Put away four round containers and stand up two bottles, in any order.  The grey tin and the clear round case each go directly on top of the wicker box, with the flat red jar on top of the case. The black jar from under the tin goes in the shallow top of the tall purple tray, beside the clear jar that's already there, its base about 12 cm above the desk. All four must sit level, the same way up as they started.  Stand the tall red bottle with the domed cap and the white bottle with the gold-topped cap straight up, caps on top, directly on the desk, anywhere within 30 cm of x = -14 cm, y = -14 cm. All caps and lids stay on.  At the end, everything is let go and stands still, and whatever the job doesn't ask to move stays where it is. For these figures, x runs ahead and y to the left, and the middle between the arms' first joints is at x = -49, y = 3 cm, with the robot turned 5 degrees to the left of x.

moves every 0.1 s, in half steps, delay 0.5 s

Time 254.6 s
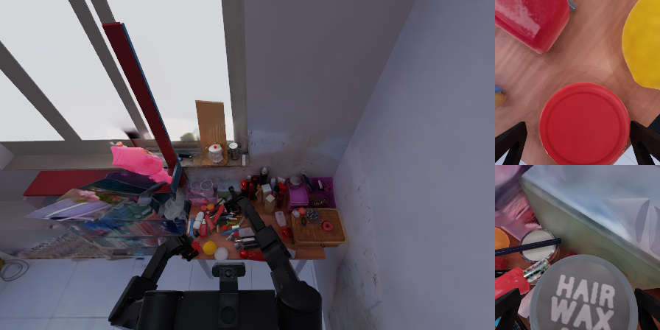C550 R469793423458571557581501558091e535754333 L418807356527593524565500424083e369753276

hold
R500500500501500498492 L500500500500500500492
R500500500501500498492 L502498501500500500492
R500498500500500500485 L502498501500500500485
R500500500500500500485 L502500501500500500485
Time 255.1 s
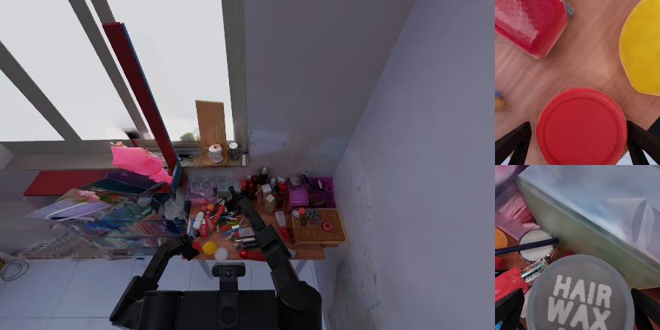C550 R469793423459571557581501558090e535753333 L419807356528593524565500424080e370754276

R500500500502500501485 L500500500500500500485
R500500500500500500492 L500500500500500500492
R501502498500500500492 L500500500500500500492
R498500499500500500492 L500500500500500500492
hold
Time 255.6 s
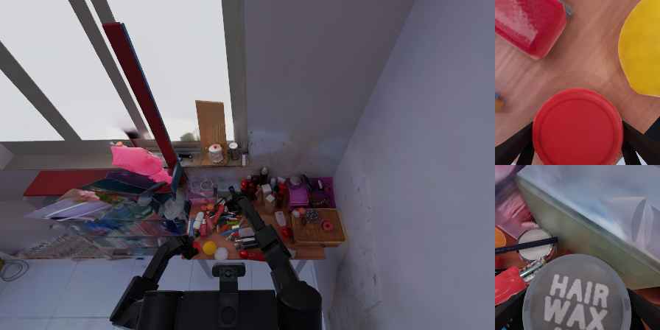C550 R470793423459572557581501558078e535753333 L419807356528593524565500424069e370754276

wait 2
R498496499 L500494500
R496490498 L499488502
R496480498 L496478503
R495470497502502501490 L498470504500504500490
R498462495503506504490 L500448509504510500490
R503460490503508504490 L502434513505512498490
